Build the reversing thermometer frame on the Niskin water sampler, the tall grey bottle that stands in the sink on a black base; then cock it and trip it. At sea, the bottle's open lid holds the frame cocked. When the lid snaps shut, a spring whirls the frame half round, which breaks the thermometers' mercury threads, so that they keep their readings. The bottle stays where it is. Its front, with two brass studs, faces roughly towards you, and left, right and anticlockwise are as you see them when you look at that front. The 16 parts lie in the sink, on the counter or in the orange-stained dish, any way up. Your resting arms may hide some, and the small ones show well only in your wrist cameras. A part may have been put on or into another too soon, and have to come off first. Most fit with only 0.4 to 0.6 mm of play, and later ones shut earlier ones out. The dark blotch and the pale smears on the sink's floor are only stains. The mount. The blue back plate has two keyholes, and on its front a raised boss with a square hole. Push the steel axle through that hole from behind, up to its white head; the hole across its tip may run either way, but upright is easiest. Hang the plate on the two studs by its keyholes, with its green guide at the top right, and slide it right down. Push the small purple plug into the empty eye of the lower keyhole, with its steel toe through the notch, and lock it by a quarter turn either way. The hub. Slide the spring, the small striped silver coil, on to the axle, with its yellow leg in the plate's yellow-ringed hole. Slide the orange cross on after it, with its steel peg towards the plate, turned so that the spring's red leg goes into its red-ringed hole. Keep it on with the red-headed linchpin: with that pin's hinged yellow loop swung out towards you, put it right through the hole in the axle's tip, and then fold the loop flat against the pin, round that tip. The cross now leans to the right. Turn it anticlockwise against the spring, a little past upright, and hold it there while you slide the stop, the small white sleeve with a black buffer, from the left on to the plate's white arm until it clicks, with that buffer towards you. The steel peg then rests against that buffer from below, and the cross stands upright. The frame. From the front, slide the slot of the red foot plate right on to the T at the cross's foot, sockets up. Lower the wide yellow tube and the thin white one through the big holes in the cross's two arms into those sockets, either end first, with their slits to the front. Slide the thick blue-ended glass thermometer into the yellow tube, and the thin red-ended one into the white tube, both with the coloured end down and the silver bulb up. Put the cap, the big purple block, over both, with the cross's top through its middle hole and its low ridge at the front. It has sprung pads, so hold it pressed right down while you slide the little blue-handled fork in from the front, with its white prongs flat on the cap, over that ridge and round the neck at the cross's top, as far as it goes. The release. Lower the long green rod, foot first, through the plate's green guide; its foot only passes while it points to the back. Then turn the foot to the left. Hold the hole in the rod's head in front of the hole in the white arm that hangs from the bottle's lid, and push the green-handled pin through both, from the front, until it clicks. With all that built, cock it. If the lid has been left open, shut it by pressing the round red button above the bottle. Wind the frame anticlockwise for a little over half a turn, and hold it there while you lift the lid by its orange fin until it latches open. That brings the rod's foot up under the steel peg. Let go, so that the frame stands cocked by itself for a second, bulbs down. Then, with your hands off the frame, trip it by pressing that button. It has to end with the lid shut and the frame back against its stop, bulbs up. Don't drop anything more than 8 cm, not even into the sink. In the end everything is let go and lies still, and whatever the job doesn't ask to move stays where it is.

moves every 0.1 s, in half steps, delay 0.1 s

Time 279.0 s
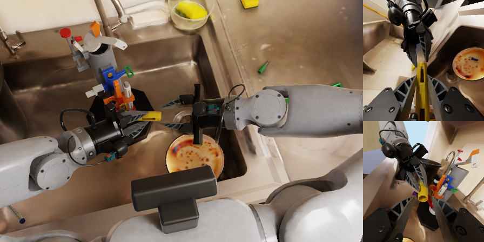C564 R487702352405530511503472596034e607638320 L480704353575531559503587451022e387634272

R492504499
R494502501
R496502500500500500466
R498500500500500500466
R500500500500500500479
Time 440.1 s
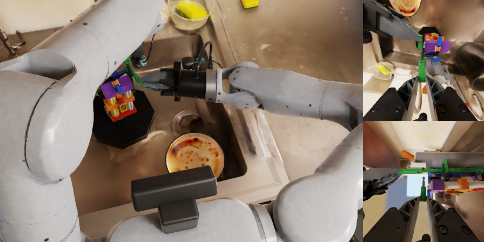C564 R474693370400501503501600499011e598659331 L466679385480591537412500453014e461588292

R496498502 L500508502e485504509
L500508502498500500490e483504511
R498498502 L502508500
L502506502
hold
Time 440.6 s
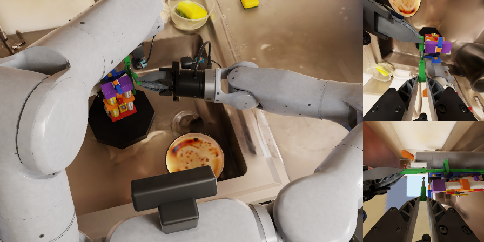C564 R473693370400501503501600499011e598659331 L466681385480591537412500453014e459589293

hold
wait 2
R500500504
R499500506 L502500504498502500490
R497500506 L502500504496502502490
R497500506 L502500504
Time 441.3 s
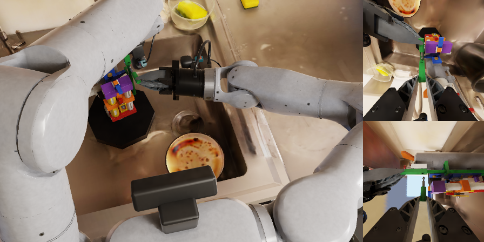C564 R473693371400501503501600499011e597659332 L466681386480591535411499454014e459589294

R499502506502500500490
R499502506
hold
Le492502503
Le492502503
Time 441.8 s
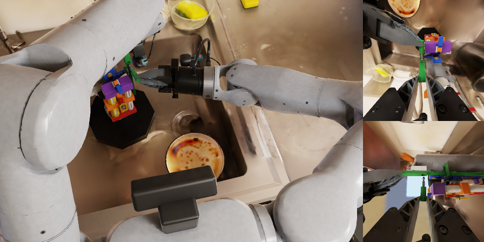C564 R472693372400501503501600500011e596659332 L466681386480591535411498454014e459590295

hold
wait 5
R500500502
R500500504
R498500504
R498500504
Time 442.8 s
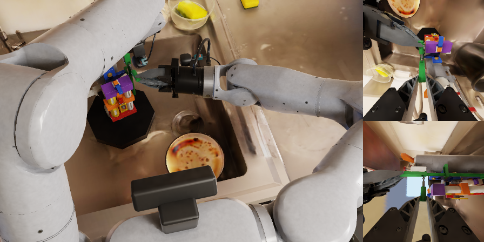C564 R472693373400501503501600500011e596660333 L466681386480592535411498454014e458590295

R498498504
R497498506
R497500506
R497500506
R497500508
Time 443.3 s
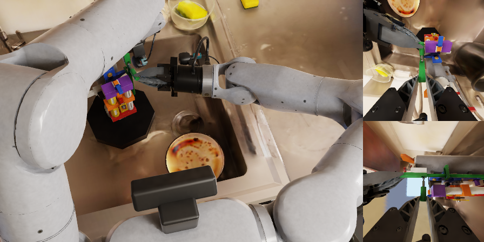C564 R472693374400500503500600500011e595660333 L466681386480591535411498454014e458590295

R497502506
R498502504
R498502504
R498502504
R497502506
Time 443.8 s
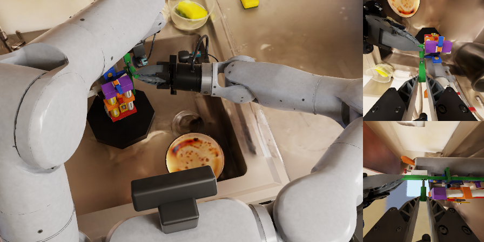C564 R471693375400500503500600500011e595660334 L466681386480591535411498454014e458590295

R497502506
R498502504
R498502504
R497502506
R497502506
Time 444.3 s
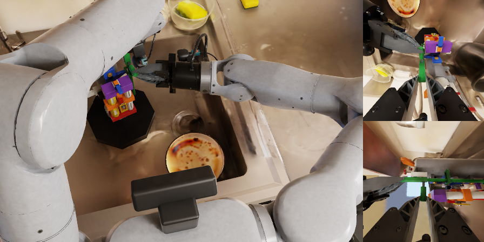C564 R471693376400500503500600500011e594660334 L466681386480591535411498454014e458590295

R497502506
R497502506
R497502506
R497502506
R497502506e500510498
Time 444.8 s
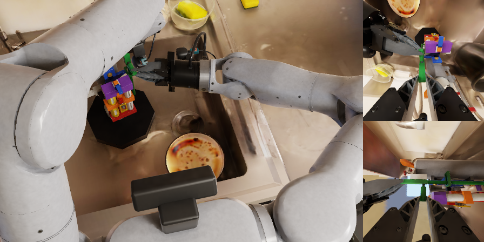C564 R470693377400500503500600500011e593660335 L466681386480591535411498454014e458590295

R497502506e500510498
R500502504
R500502504
R497502506
R497502508
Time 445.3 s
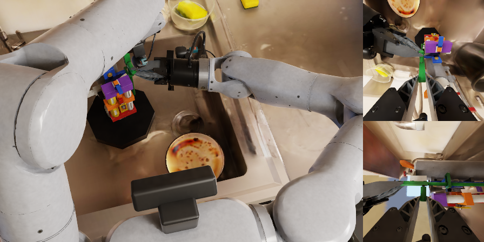C564 R469693378400500503500600500011e593661335 L466681386480591535411498454014e458590295

R497502506
R497502506
R499502506
R500500500
hold
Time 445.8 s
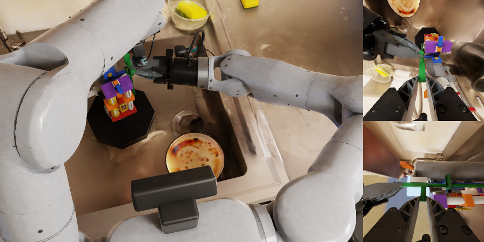C564 R469693379400500503500600500011e592661336 L466681386480591535411498454014e458590295

R502500500
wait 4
R502502500
R502502504
R499502506
R499502506
R499502506
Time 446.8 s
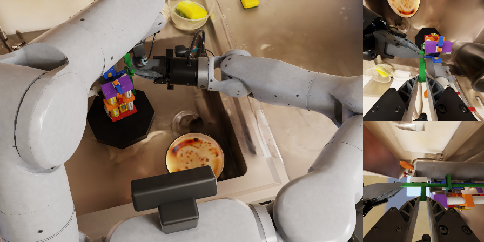C564 R469693379400500503500600500011e592661335 L466681386480591535411498454014e458590295

R500502504
R500502504
R500502504
R500502504
R500502504
R500502504
R500502504
R500502504
R500502504
R502502502
L500500500500500500514
L500500500500500500509
L500500500500500500506
hold
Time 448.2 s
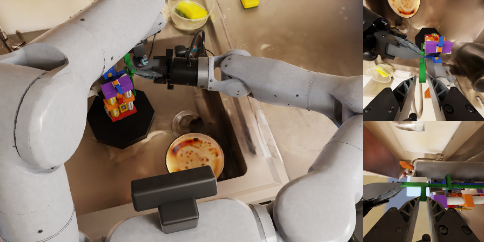C564 R469693379400500503500600500011e592661335 L466681386480592535411498454023e458590295

hold
hold
R500500502500500500514
R500500502500500500510
R500500502500500500506
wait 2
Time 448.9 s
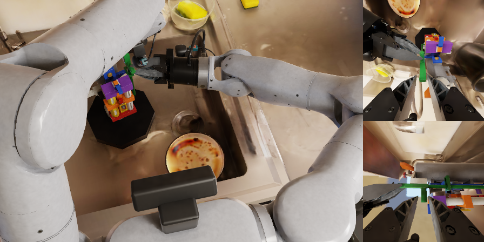C564 R469693379400501503501600500020e593661335 L466681386480592535411498454023e458590294

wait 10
R512500499 L503490494
R524500500502500500500 L505480490500498500500
R530500501 L507474487502496498500
R532500501504500500500 L509474487
R532500501 L507472489
R526498506514496501500 L510478483506490495500
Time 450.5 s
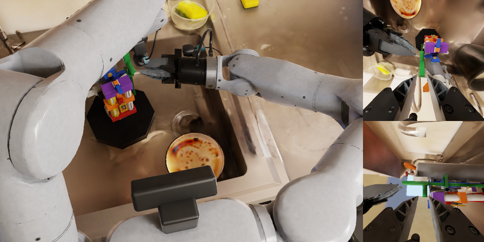C564 R476692379400500502500600502020e595661333 L467675383480591535412499452023e458587290

R519496510524494502500 L510482479513482489500
R513496511522496502500 L508486479513484491500
R505494510522496502500 L508492477513484491500
R501492514526494502500 L510498473513482491500
R499490516524494504500 L510500475511484491500
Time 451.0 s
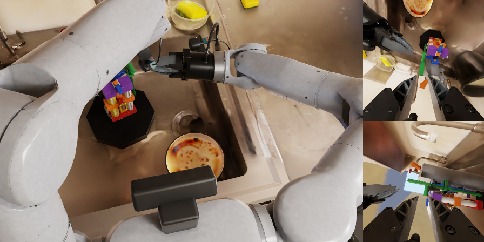C564 R479691381400498497497597524020e594661334 L469673378481588543423513438023e458584283

R497490516524494504500 L510502475511484491500
R493490513526494502500 L510504473513480491500
R493490513524496502500 L510504475513484491500
R493488513524494502500 L510506475513484491500
R493490515526494502500 L508508473513480491500
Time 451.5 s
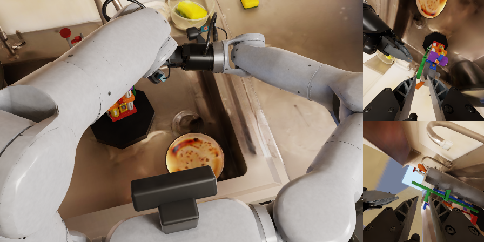C564 R478689384400497491493590544020e590661337 L471673372481585550436527428023e459582276

R491490515524496504500 L508508475511484493500
R491490513524494502500 L508508475511484491500e493496483
R491490513526492502500 L510510475513482489500
R493488513524494504500 L510510475513484491500
R491490513524494502500 L510514479513484493500
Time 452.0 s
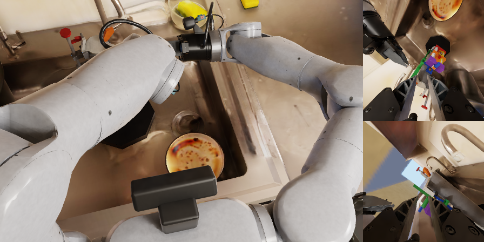C564 R476686388401497485488578562020e584661341 L473676366479580556452541422023e459581272

R491490513526494502500 L510520481513482491500
R491490513524496502500 L508520481511484493500
R491492513524494502500 L505526486511484493477
R493488513528492502500 L505530494513482491477
R491490513524494502500 L502530496509484493490
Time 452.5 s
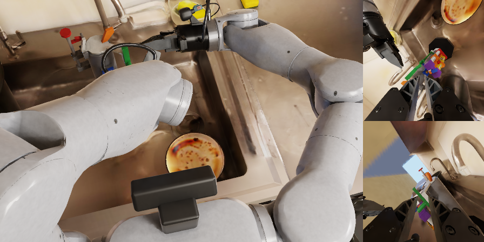C564 R474684391402499479483561577020e578660344 L474680363475575562470555422000e459581273

R491490513524494504500 L502530500509484493500
R491492513526494502500 L501530506513482491500
R491492511522494502500 L500528504509484493500
R491490511524494502500 L499528506509484493500
R491492513528494502500 L499526514513480491500e532512525
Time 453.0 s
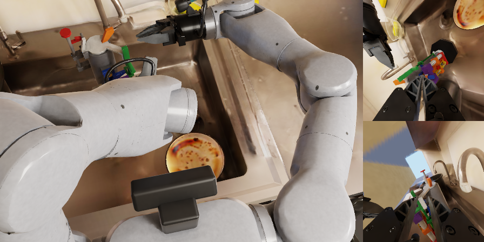C564 R473682394404502474477543587020e570659346 L473686365471570565488565425000e462583281

R491490511524494502500 L501524512511484493500e532512521
R491492513522494502500 L499522514511484493500
R491492513526494502500 L499526514513480491500
R491492511524494502500 L499524512511484493500
R489490511524494502500 L499524512511486493500e505518537
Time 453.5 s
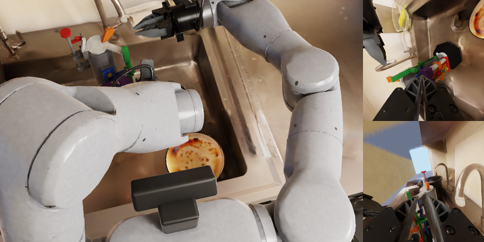C564 R471679398405506469471522593020e562658348 L473692368465566567506573432000e468587287

R487492513528494502500 L499524516515480489500e498522544
R487492509524494502500 L501526510511482491500
R480496502518494502500 L503524510509486493500
R472500496516496501500 L499522514511484491500e495524540
R466500493516496501500 L497522516513482491500e484528547
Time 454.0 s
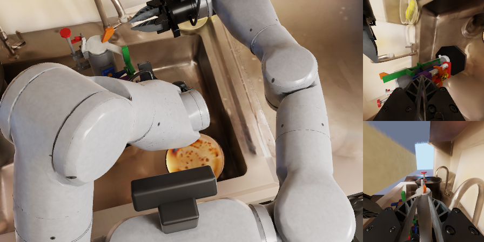C564 R467678399406510467467503594020e553658349 L472696372458560569523580444000e470592295

R482500494508496501500 L501518506505490492500
R494502497 L501516508502496496500
L495516516504494496500e477522534
L488522517504492496500e470528542
L491526515503492494500
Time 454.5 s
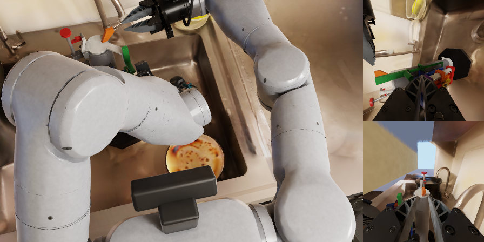C564 R465678399407511466466500594020e550658349 L470700375456558568530581450000e466597303

L489514507502496496500
L486504497e471508514
L481498488496500498500e451498506
L479498484491500493500
L477492484491500493500
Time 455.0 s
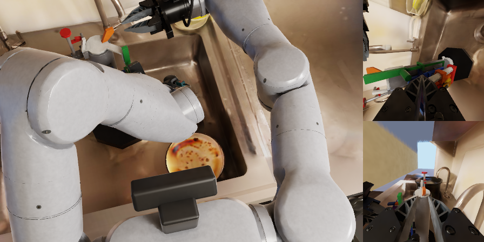C564 R465678399407511466466500594020e550658349 L466701375457561567534579450000e458598306

L481490488492500495500
L479492488492502495500
L475494488491504493500
L471494485491502493500
L481494488494500495500
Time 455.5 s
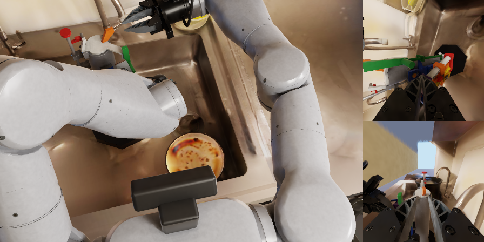C564 R465678399407511466466500594020e550658349 L461699372462568563537573443000e447595301

L481498488494502495500
L477500488493506493500
L471502485491506493500
L481502488494502495500
L481504488496504496500e483492483
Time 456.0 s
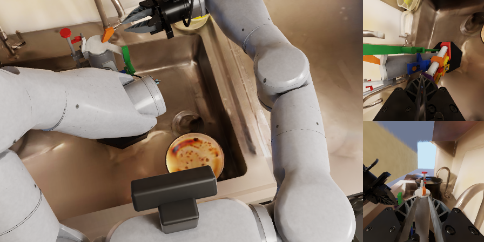C564 R465678399407511466466500594020e550658349 L456699370467573560538568438000e437594297

L479506488494508495500e476492478
L469506485492506495500
L481504490494504495500
L483508490496504498500
L481512490496508496500
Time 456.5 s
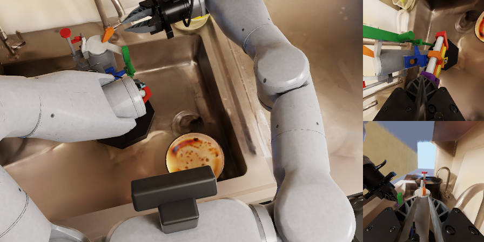C564 R465678399407511466466500594020e550658349 L451701368474577559536564432000e430594293

L475516486495510494500
L483510490496506496500
L487512491496506498500
L487516491496510498500
L479520488496510496500
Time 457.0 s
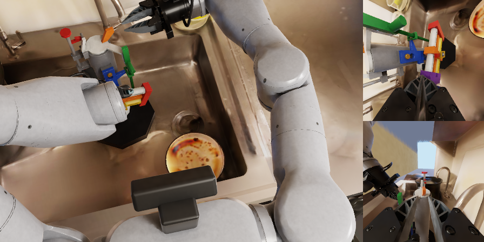C564 R465678399407511466466500594020e550658349 L447704366481579558532561427000e424595290

L487512491498506498500
L487514491498506498500
L489520493500510498500
L483526490498510496500
L487530491500512498500
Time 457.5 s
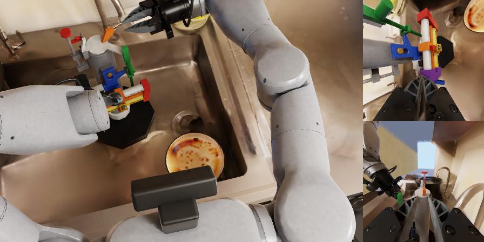C564 R465678399407511466466500594020e550658349 L443709364489580560526560424000e419597288

L487530491500512498500
L489532491500512498500
L491532493502510500500
L493532493502510500500
L497532494502512500500
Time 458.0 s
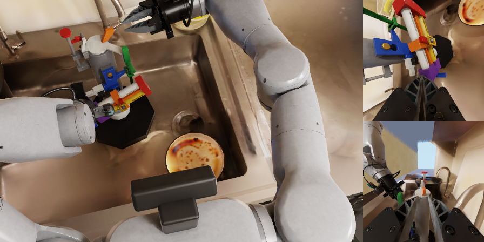C564 R465678399407511466466500594020e550658349 L441715364495578562518562424000e416600289

L496532496504512500500
L498534496506510501500
L500532496506508501500
L504532496506510501500
L508532501506510501500
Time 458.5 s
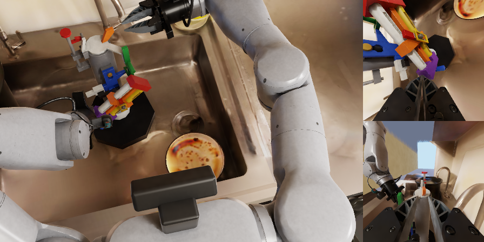C564 R465678399407511466466500594020e550658349 L441722364501574568510567426000e414605294

L506534501506508503500
L510532503508508503500
L512530503510506503500
L512530505510506505500
L516528505508506505500
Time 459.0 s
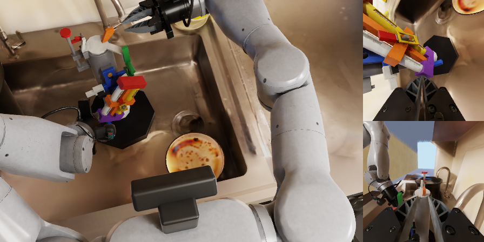C564 R465678399407511466466500594020e550658349 L443729365503568574504574432000e414612301

L518522506508504503500
L518518506508504503500
L516518505508504503500
L512512503
L512510501504502500500
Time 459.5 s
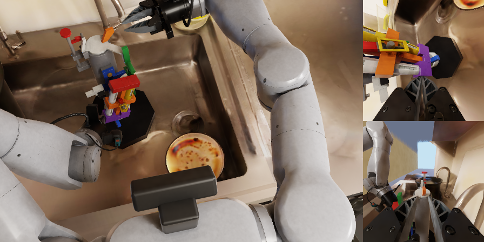C564 R465678399407511466466500594020e550658349 L446733367504562578500578437000e415620308

L514506505506502503500
L514510505506502503500
L514508505
L512508505504502500500
L512506505506502501500
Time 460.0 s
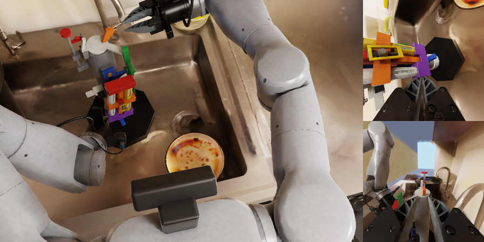C564 R465678399407511466466500594020e550658349 L447734368503559580499581441000e415624310

L512506503
L510504503502500502500
L508502505
L510502505504500500500
L510502505506500501500
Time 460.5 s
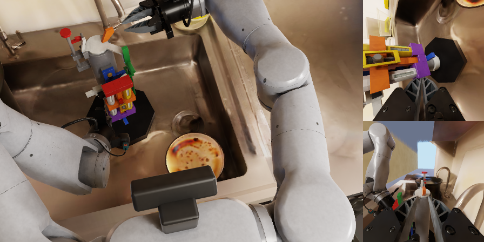C564 R465678399407511466466500594020e550658349 L449735369502557582498582444000e416627312

L512504503
L512506503504502500500
L510504505
L510504503504500502500
L510502505
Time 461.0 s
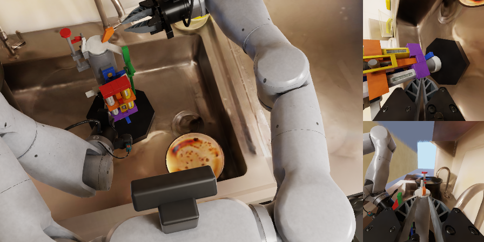C564 R465678399407511466466500594020e550658349 L450736369501554584497584446000e416630314

L512504503504500500500
L512504505
L510504503
L506500503
L504498500
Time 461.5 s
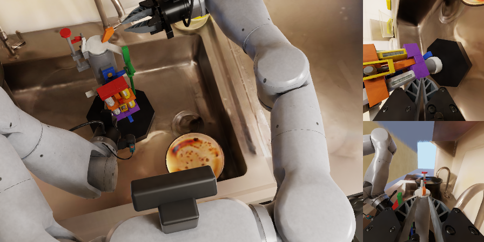C564 R465678399407511466466500594020e550658349 L452737370501553585497585447000e417633315

L504498500
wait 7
R475500492
R449502484
R457502482
R477502488
R492502499500502500480
